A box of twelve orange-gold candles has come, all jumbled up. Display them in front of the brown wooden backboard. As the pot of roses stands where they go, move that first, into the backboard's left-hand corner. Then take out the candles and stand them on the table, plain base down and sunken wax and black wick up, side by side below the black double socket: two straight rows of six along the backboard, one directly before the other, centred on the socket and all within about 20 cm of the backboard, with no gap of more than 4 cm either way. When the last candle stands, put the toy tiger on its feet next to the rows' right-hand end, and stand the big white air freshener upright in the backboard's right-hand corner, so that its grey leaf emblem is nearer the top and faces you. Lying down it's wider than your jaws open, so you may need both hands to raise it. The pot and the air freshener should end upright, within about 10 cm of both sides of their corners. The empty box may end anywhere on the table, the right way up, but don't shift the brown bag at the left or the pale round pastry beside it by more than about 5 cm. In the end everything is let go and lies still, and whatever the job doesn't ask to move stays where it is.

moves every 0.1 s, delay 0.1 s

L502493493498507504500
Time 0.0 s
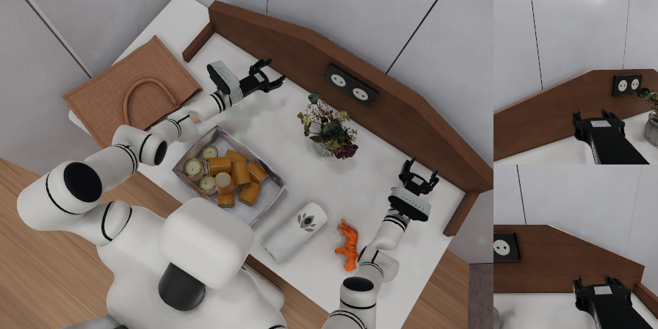C574 R628755316560525576579495439062e555693232 L528750393580519556557501418062e444695314

L504485487496515507500
L500475480499518511500e451510492
L494472479500517512500
L490468473500514513500
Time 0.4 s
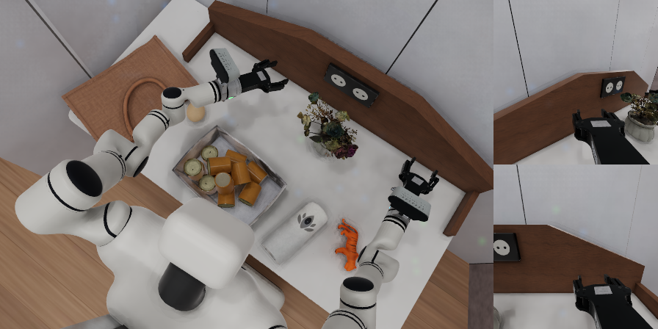C574 R628755316560525576579495439062e555693232 L530743386587530538540498408062e433697312

L490464467500513513500
L496465460501510512500
L498480476502504508500
L503480473503503506500
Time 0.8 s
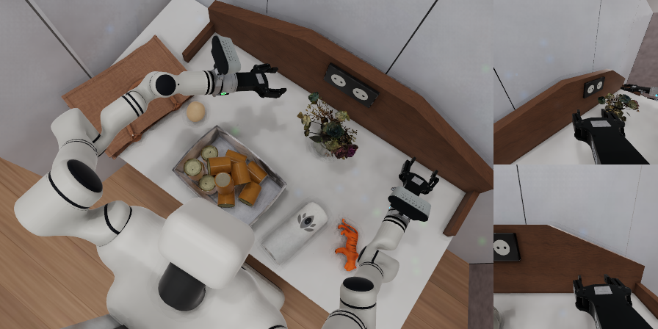C574 R628755316560525576579495439062e555693232 L528729371586545524526501403062e415689320

L501487481500501504500
L508487477503501504500
L510492474499496505500
L517488465501497504500
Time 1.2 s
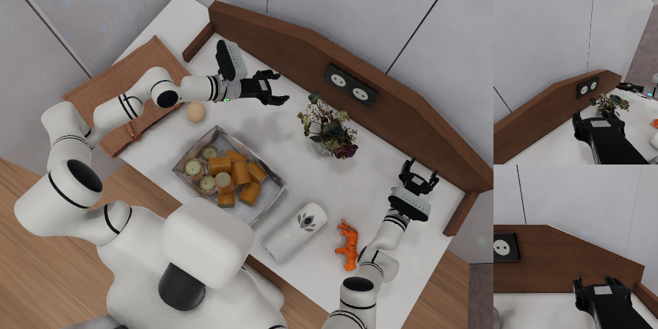C574 R628755316560525576579495439062e555693232 L530725362582552525529501404062e413688320

L512491477500498502500
L515495477499496501500
L518499476499492502500
L525497466499493501500
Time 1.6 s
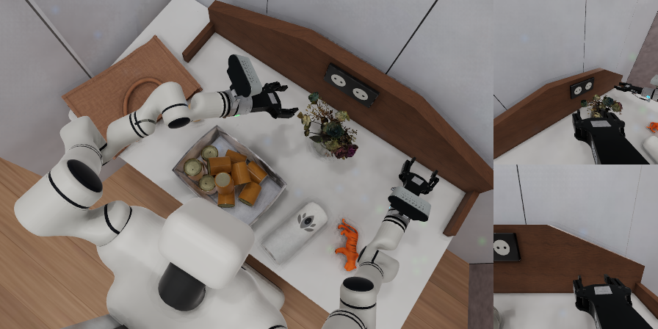C574 R628755316560525576579495439062e555693232 L535723352577555532537502407062e421695313

L518498475499496501500
L519501477498494500500
L520505477498490501500
L524506470498492500500e532506482
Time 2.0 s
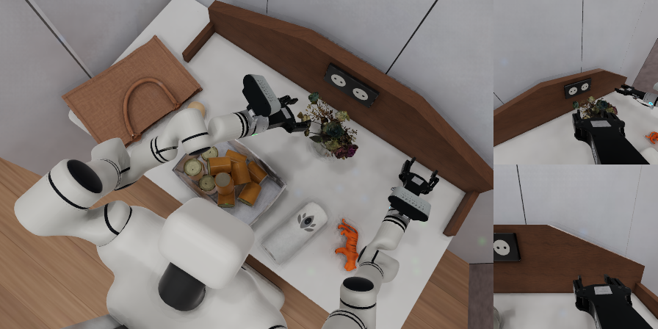C574 R628755316560525576579495439062e555693232 L542724343572557540548501412062e434702304

L520505476499494500500e522500495
L514506485501497501500
L512505487
L510506489e507497505
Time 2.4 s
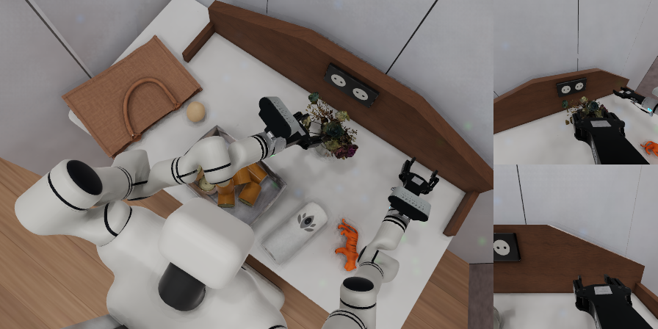C574 R628755316560525576579495439062e555693232 L547726336570557544553500415062e441703300

L509504491e506495512
L506503495501500501500
L504503497
L505504495e505495511
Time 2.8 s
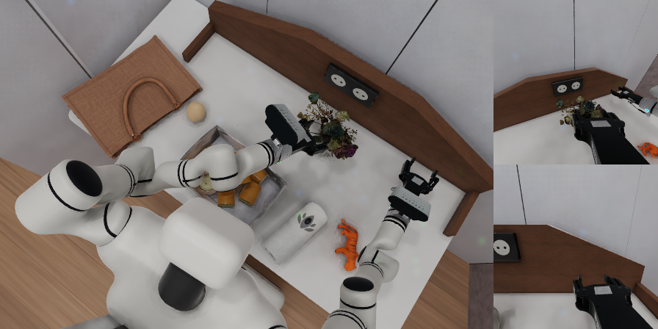C574 R628755316560525576579495439062e555693232 L551728333570557544553500415062e444702301

L505504494e505493516
L504503497
L502502499
hold
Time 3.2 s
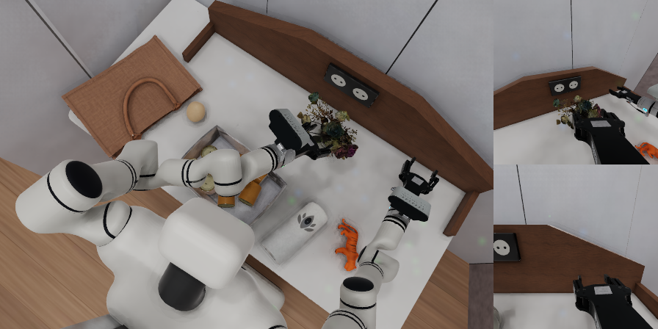C574 R628755316560525576579495439062e555693232 L552729331570557544553500415062e445700304

Le503496508
Le503495508
hold
hold
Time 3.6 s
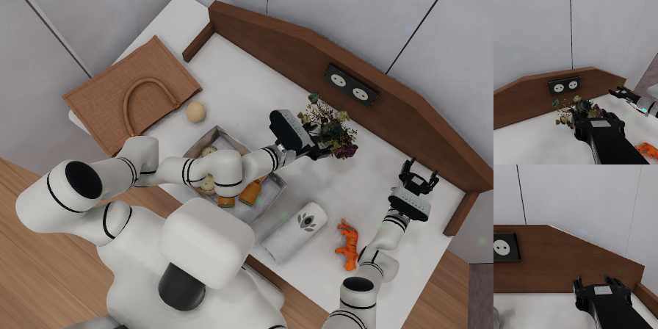C574 R628755316560525576579495439062e555693232 L553729331570557544553500415062e446699306

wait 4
L507507507
L514514514
L517516516
L516513512e513488516
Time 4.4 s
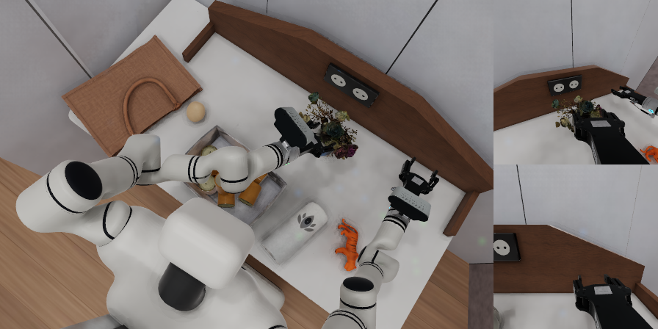C574 R628755316560525576579495439062e555693232 L556733334569557544553500416062e447698308

L511507506e510487518
L510504507
L510506507
L509507506e510490510
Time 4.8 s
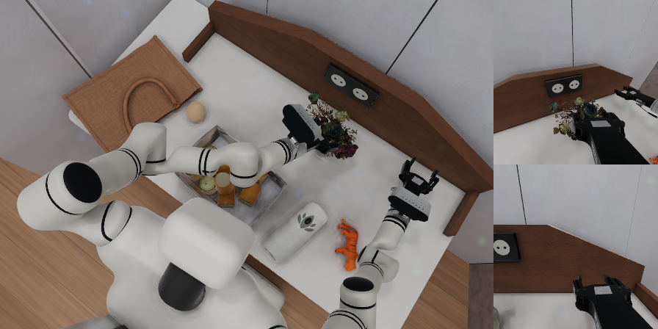C574 R628755316560525576579495439062e555693232 L561737338569557544554500416062e451694313

L507504502e509489512
L506501504
L506502504
L505504503
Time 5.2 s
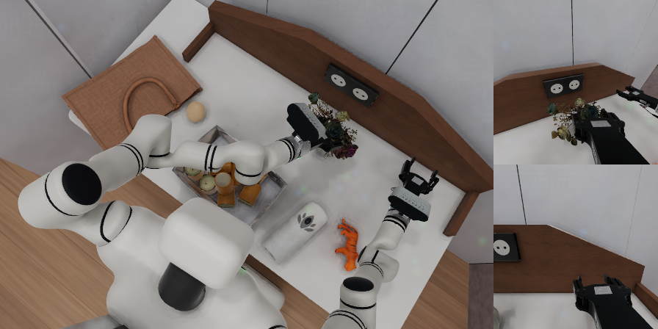C574 R628755316560525576579495439062e555693232 L563739339569557544553500415062e453692315

L506504503e508491507
L507503502e509489509
L505500503
L502499501501500500460
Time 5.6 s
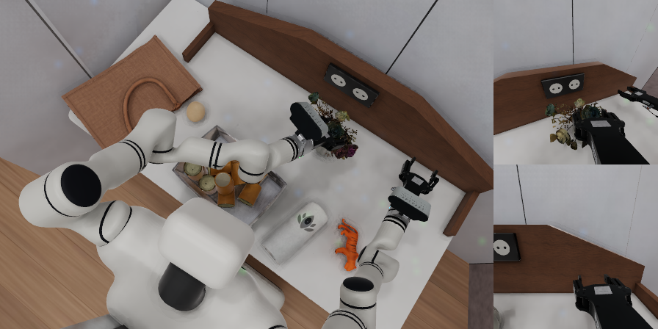C574 R628755316560525576579495439062e555693232 L565741340569557544554500416062e456689317

L501500499500499500460
L501500499500500500460
L500500499500500500460
L500500499500500500460
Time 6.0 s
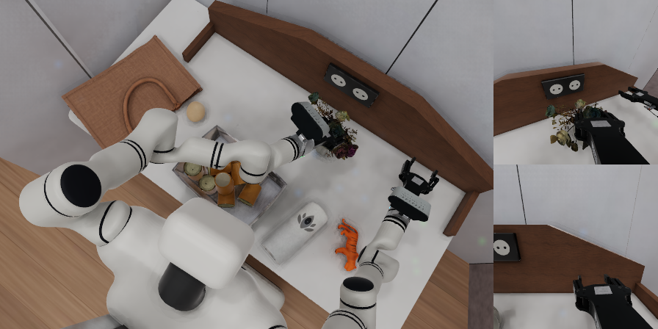C574 R628755316560525576579495439062e555693232 L565740341569557545554500416048e456689317

L500500499500500500460
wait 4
L501490499
L501480499
L493474509500498500490
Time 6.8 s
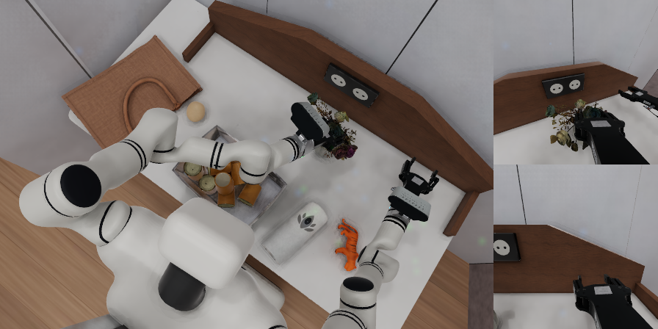C574 R628755316560525576579495439062e555693232 L565738340568558544555500416048e456688318

L483476518500495500490
L475487525500493500490
L473496525500493500490
L471500526500493500490
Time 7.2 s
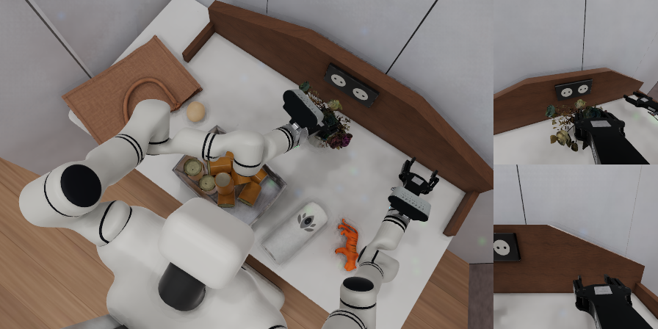C574 R628755316560525576579495439062e555693232 L558733346565559549560500420048e453687321

L481499519500496500490e487497508
L481499519500496500490
L478499522500496500490
L472500527501495500490
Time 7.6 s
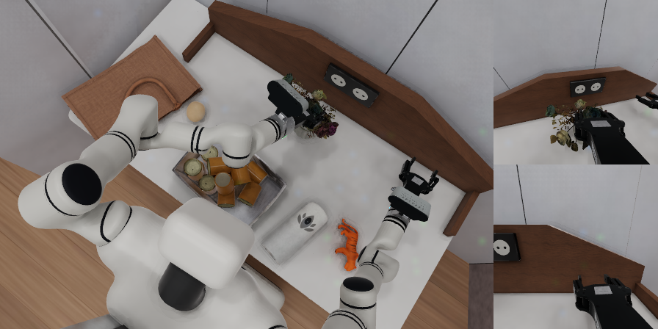C574 R628755316560525576579495439062e555693232 L547733356560560553566500425048e446686324

L481499519501496500490
L482499518500497500490
L478498521500497499490e480504499
L471499528501495500490e477505498
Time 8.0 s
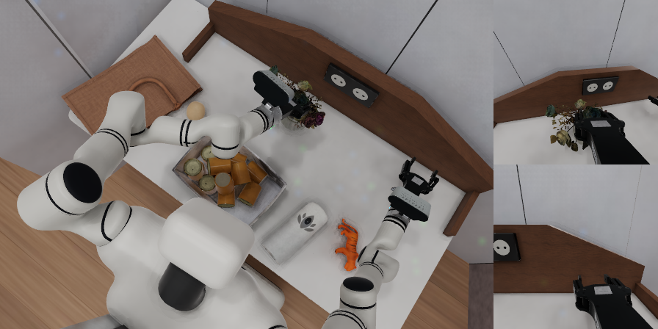C574 R628755316560525576579495439062e555693232 L540734363557560556569500428048e440686326

L480500519500496499490
L482498518501497499490
L479497521501497499490
L472498527501495500490
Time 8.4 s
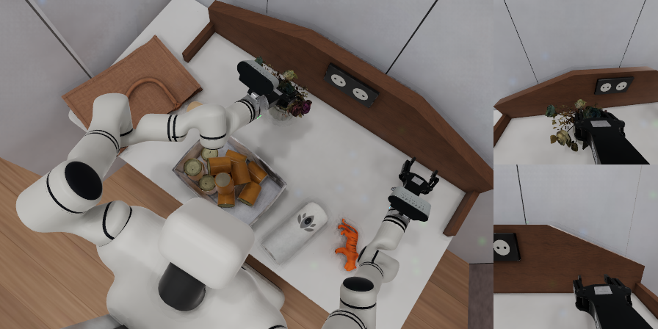C574 R628755316560525576579495439062e555693232 L531735371554560559573500432048e433687326

L481498519500497500490
L482497518500497500490
L479496522501497499490e484501497
L472496528502496500490e482501495
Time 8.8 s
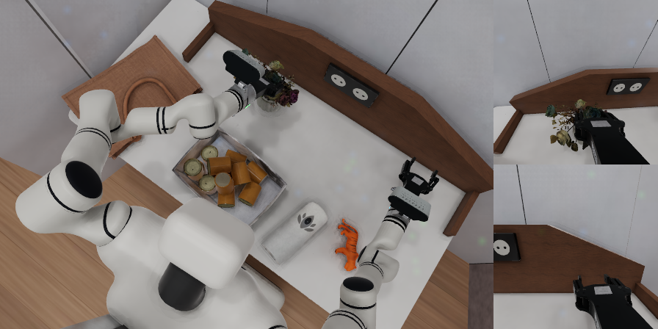C574 R628755316560525576579495439062e555693232 L521734381551560562577501436048e426685327

L480499519500496499490
L481498519500496499490
L478496522501496499490
L471496528501495500490
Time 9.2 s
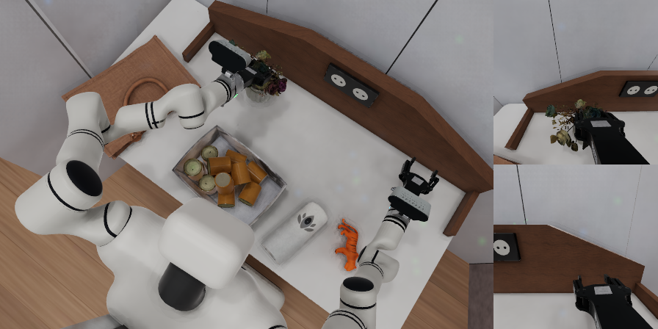C574 R628755316560525576579495439062e555693232 L512734389547560565581500441048e420685326

L480497519501497500490
L482495520501497500490e492500497
L479495523501496499490e491500496
L472497527501494499490
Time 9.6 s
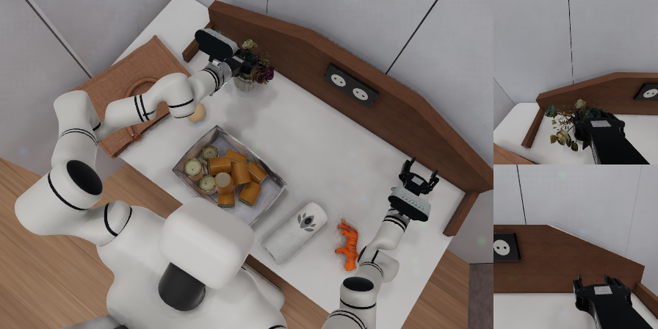C574 R628755316560525576579495439062e555693232 L504733398544559568584501445048e416684326

L481498518501496500490
L482496520501496499490
L479496524501495499490
L472496528502493499490
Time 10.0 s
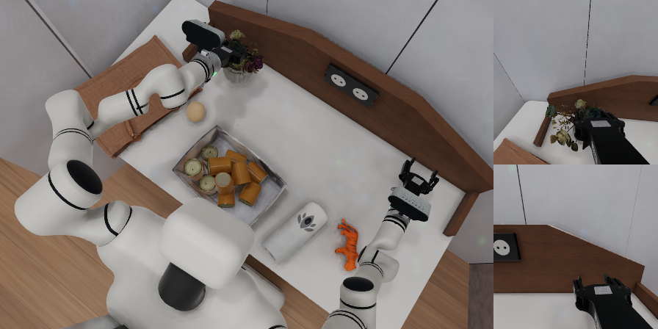C574 R628755316560525576579495439062e555693232 L495734406539559571587500451048e414683326

L484496517501496499490e499503497
L488499515501496499490e502505496
L489503515501495498490
L487504516501495499490
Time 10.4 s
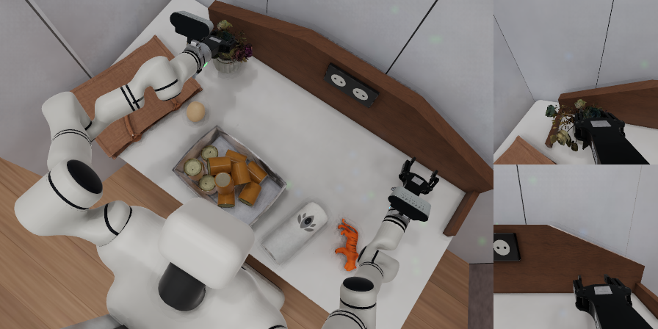C574 R628755316560525576579495439062e555693232 L488734413534558574591500458048e413683325

L494500509
L499502506
L501505506
L499507506
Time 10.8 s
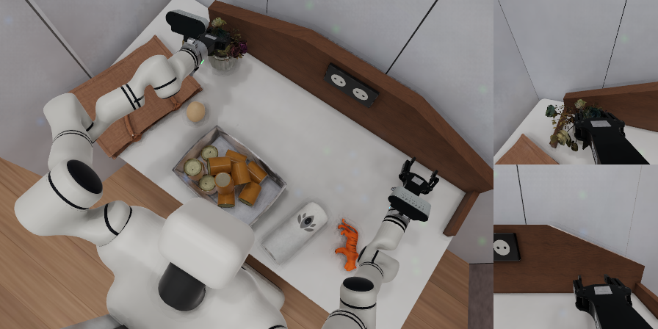C574 R628755316560525576579495439062e555693232 L485737416533558575592500460048e414684325

L501505505
L502504503
L503504502
L503501501
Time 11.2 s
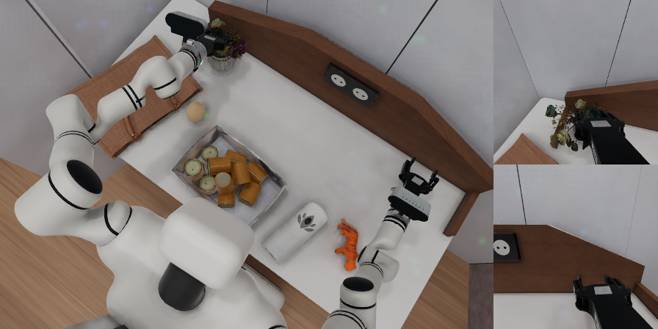C574 R628755316560525576579495439062e555693232 L485739417533558575592500460048e414685324

L503502501
L503503501
L502503500
L501502499
